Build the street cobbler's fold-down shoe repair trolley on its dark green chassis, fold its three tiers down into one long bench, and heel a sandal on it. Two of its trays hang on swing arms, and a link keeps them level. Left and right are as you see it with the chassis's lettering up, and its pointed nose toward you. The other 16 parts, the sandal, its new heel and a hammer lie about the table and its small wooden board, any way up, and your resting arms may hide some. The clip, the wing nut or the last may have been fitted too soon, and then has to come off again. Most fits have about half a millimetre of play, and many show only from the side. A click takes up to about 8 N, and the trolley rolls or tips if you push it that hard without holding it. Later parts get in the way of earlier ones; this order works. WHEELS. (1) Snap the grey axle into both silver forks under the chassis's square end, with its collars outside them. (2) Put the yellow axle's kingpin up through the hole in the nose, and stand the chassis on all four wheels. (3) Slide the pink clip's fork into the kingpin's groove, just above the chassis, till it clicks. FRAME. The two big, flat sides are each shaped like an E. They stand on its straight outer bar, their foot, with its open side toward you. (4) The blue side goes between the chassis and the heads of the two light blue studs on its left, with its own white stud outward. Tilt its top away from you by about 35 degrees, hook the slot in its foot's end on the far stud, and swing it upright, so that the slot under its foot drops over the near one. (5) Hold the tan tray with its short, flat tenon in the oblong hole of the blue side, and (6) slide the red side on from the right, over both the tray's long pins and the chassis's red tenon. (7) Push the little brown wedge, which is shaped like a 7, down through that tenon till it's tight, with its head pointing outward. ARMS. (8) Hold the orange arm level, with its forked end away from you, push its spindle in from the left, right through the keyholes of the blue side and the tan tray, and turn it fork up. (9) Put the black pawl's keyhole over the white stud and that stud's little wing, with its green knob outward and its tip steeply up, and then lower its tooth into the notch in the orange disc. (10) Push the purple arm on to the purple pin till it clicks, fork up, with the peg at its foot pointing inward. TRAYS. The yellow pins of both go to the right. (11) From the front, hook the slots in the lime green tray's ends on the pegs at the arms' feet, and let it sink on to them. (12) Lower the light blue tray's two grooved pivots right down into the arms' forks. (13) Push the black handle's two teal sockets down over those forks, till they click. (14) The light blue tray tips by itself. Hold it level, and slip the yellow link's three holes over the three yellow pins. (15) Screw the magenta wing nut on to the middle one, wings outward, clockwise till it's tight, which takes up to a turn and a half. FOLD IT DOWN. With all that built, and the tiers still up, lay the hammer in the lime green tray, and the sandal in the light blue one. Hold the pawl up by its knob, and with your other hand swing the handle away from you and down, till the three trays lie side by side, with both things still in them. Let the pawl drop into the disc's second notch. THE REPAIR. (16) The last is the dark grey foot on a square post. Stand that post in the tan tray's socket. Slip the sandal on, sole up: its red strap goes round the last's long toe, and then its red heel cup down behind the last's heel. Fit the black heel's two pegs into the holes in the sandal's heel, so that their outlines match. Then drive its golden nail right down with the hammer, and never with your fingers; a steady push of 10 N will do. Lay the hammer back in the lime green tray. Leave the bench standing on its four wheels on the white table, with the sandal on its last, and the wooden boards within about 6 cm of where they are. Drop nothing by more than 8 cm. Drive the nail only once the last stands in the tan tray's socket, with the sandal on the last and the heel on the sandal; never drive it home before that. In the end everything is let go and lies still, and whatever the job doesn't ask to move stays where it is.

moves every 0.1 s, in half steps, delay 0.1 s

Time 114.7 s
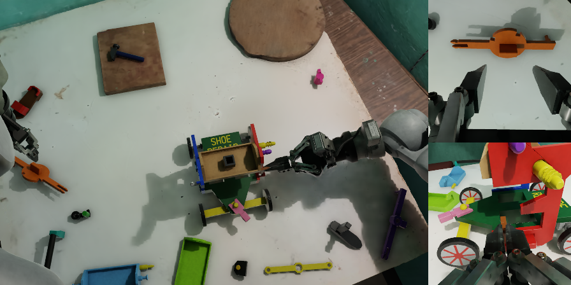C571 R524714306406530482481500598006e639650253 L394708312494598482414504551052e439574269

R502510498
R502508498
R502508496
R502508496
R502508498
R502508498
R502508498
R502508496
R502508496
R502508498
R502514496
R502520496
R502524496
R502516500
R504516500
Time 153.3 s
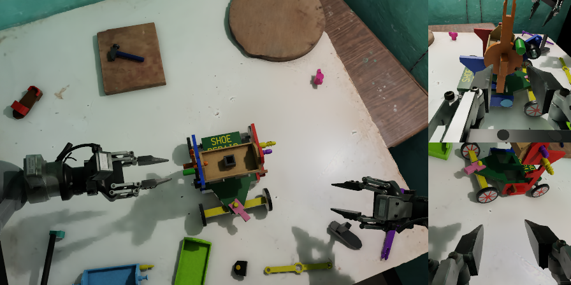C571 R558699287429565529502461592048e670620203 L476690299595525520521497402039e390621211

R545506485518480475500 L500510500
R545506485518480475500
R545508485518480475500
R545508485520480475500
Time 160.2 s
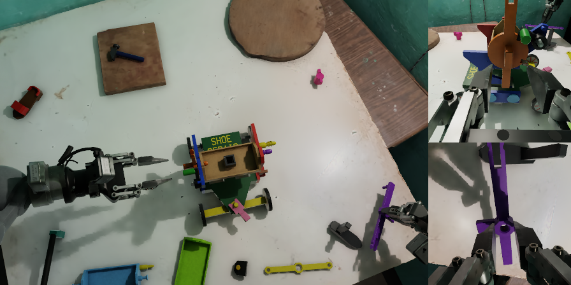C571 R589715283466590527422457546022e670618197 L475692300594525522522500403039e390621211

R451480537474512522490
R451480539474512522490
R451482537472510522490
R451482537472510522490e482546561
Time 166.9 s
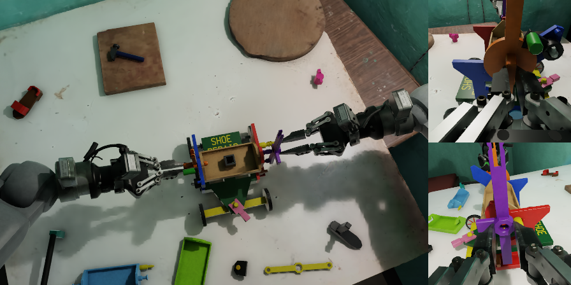C571 R530694312405525481482503598022e642652249 L486695302595524521522501402010e391625216

R492502493
R492502495
R492502495e502490506
R492502493e502488506
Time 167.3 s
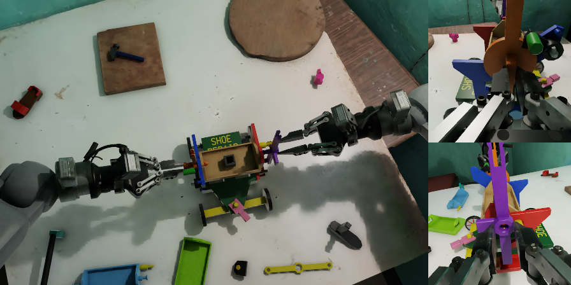C571 R529694311405525482482503598022e642652249 L486695302595524521522501402010e391625216

R494502494
R496500496
R494500496
R494502498
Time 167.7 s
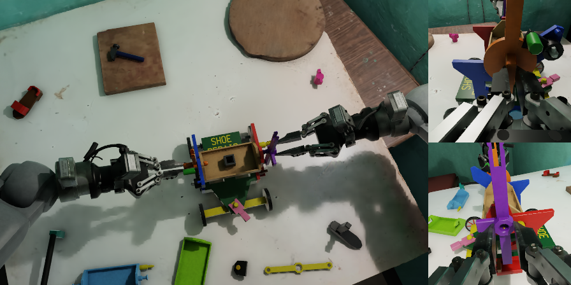C571 R528694311405525482482503598022e642650249 L486695302595524521522501402010e391625216

R496502498
R496502498
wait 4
R494502498
R490500497
R488500497500502500490
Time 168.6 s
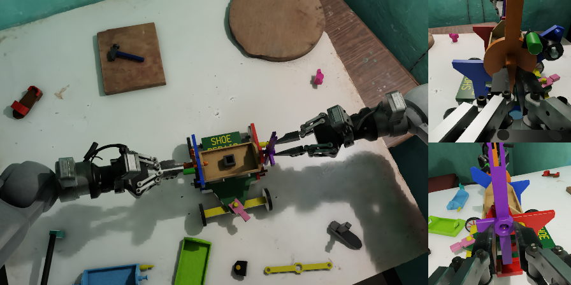C571 R527694311405525481482503598022e642650250 L486695302595524521522501402010e391625216

R488502497
R490502495
R492502495
R490500495502500502490
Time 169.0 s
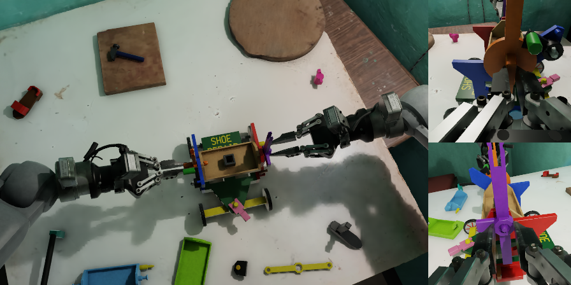C571 R525694311405526482482502598022e642651250 L486695302595524521522501402010e391625216

R490500495
R494502498504500502490
R498502498
hold
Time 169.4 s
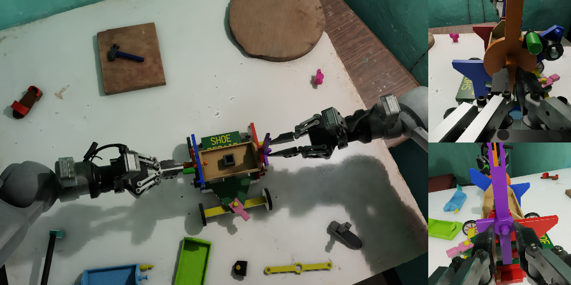C571 R524694310405525483483500598022e642651249 L486695302595524521522501402010e391625216

hold
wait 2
R500500498 L500500500500500500516
R500500500 L500500500500500500516
R500500500500500500517 L500500500500500500514
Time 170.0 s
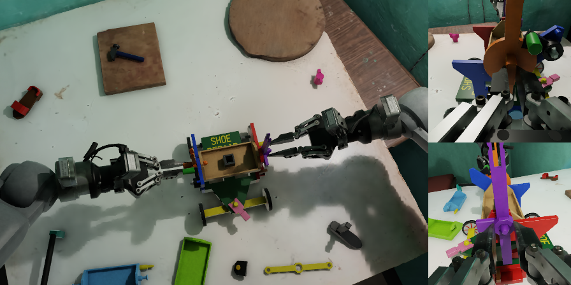C571 R524694310405525483483500598022e642651249 L486695302595524521522501402011e391625216

R500500500500500500517 L500500500500500500505
R500500500500500500515
R502498500500500500506
hold
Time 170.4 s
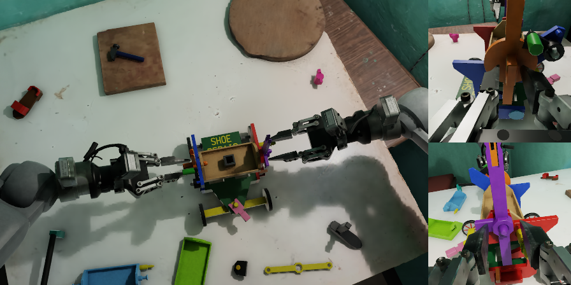C571 R524694310405525483483500598038e642651249 L486695302595524521522501402024e391625216

hold
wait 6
R514496503 L486496497
R526492506 L472492494
R543476513500502496500 L449498484500502504500
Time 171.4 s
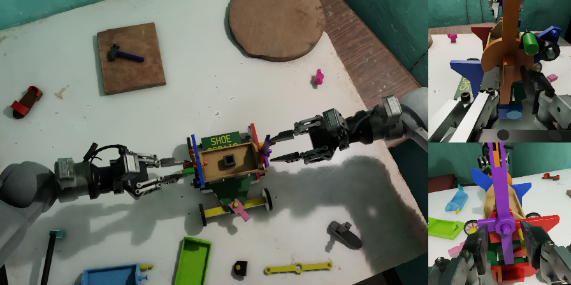C571 R526693310405525482482500598038e643650249 L485695301595524520521500402024e391625215

R553460516503502490500 L436504474500506506500
R543460513505500492500 L445504478500504506500
R512450505505500486500 L468522472501510510520
R488440497504500478500 L485540457501518512520
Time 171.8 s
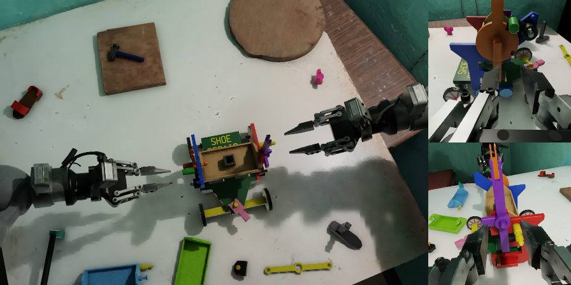C571 R534687312406529483483500598038e647646247 L476695297595527517517500402024e390622212

R480420495508498476500 L489550451501520514515
R486448497507498486500 L494532472499512508505
R488460497507498486500 L494530472499512508500
R488464497504500478500 L491542459501516512500
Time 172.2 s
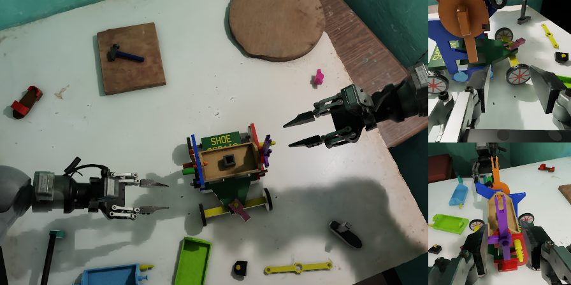C571 R531676311411543484483501599038e649637249 L474704287593536504504502400044e390623213

R480446497508498474500 L489550449499520514500
R486466499507498484500 L494530470499512508500
R484472497505498486500 L494528472499512508500
R486476497504500478500 L489542457501516514500
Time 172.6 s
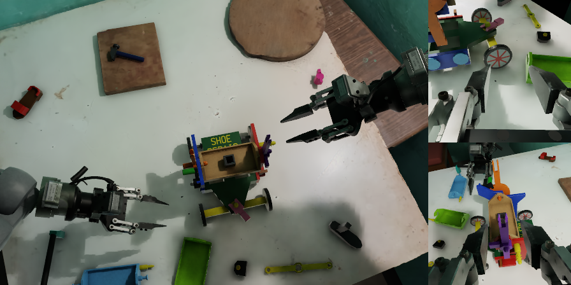C571 R529668311418556486483500598038e648630253 L472712279590543493492501400044e390624214

R478462494508496476500 L492550447499520514500
R486474497505496484500 L498528468499512508500
R484482497506498478500 L501508492
R480484497506500466500
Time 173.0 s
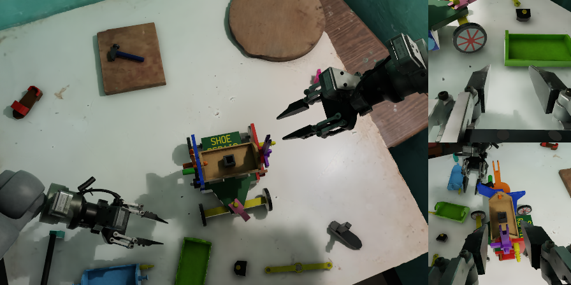C571 R527664311427567487482500598038e644622258 L471719271585550484481500402044e391625215

R465480490511496463500
R464492492511496463500e443402544
R463522489509498463500e435400542
R464546496509498463500
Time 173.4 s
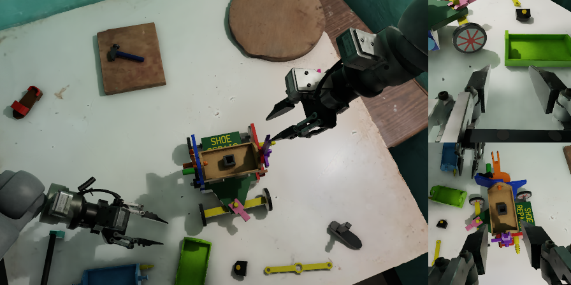C571 R521661309444582489482500598038e637611265 L471719271585550484481500402044e391625215

R465562490506496472500
R476570498506500476500e433428519
R482570497503500482500e439448518
R488550499503498486500
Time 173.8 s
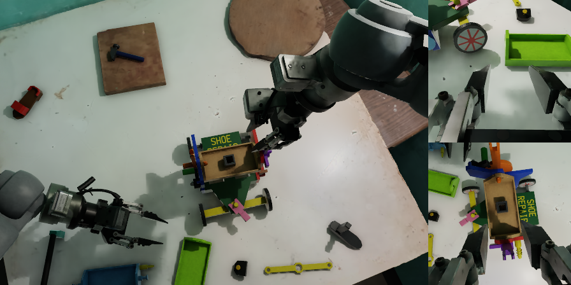C571 R514672307461592493482500598038e623594271 L471719271585550484482500402044e391625214

R490540501503500488500
R488536501503502490500
R488534497501500492500
R492528501500500494500
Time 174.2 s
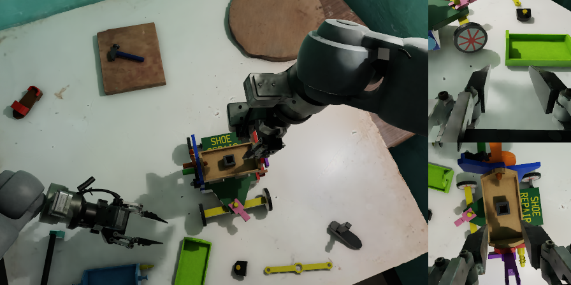C571 R510681306469595494481500598038e614589273 L471719271585550484482500402044e391625214

R494524504502500494500e466470502 Le500508494
R496522502e464462498 Le500508494
R500518504502500494500 L502500496
R500516504
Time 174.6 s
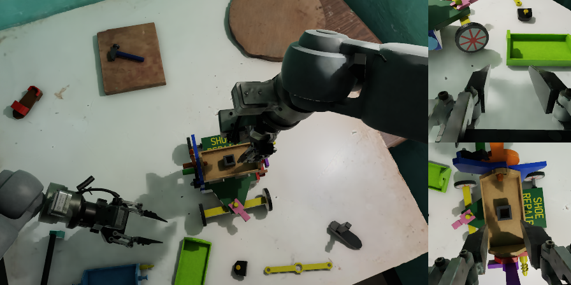C571 R508686306471596495481500598038e608584274 L471719271585550485482500402044e391626214

R496514504500500496500e470474498
R496516502e462466495
R501512508504500494500
R505506508
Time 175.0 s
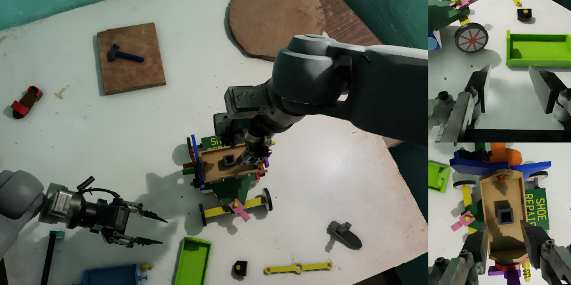C571 R507688305473596494480500598038e603581274 L471719271585550485482500402044e391626214

R502502504
hold
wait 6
R496516500
R492530497
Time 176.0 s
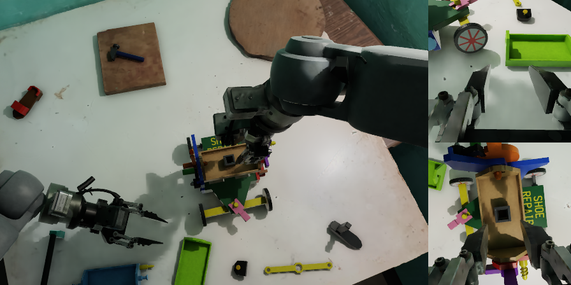C571 R508689306474597496481499598038e602580274 L471719271585550485482500402044e391626214

R490536493
R492532493e472494504
R496518496e472480498
R504514502
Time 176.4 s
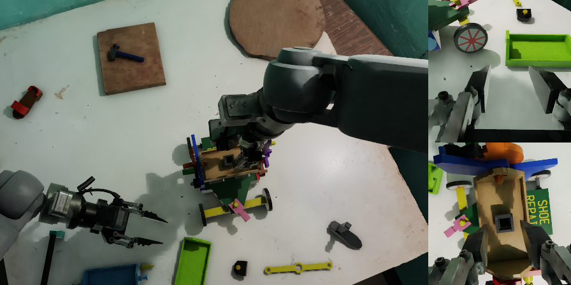C571 R505694306473596495481500598038e599581275 L471719271585550485482500402044e391626214

R500512502
R496514498
R494516496
R494518496e482496501
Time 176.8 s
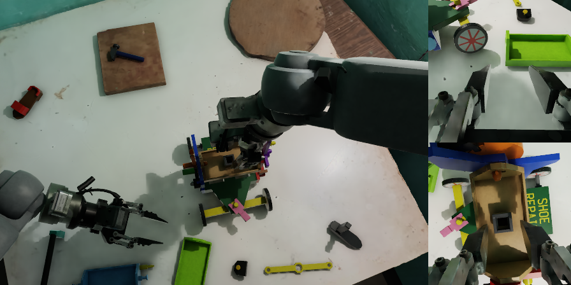C571 R505697306475597496481499598038e597580275 L471719271585550485482500402044e391626214

R494518496e480494501
R502510500500498498462
R500502502500500500462
R500500502500500500473
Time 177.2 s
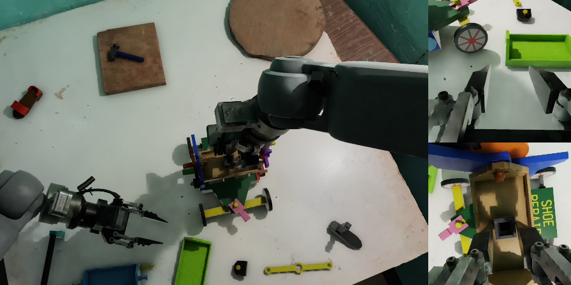C571 R505700306475597496481499598025e594580275 L471719271585550485482500402044e391626214

R500500500500500500479
R500500500500500500479
R500500500500500500479
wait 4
R500492500
R500484500
R509484515500516500490
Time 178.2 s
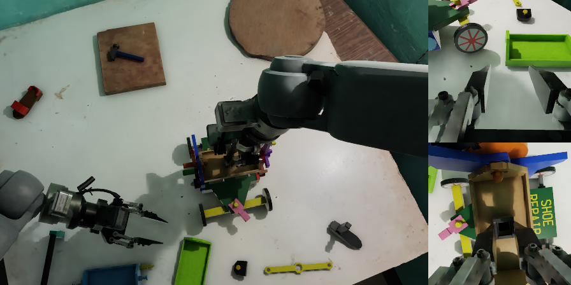C571 R505699306475597495481500598022e595580275 L471719271585550485482500402044e391626214

R520486531500532502490
R523486542502538502490
R521488540502538502490e517484489
R516488535502538504490e507478488
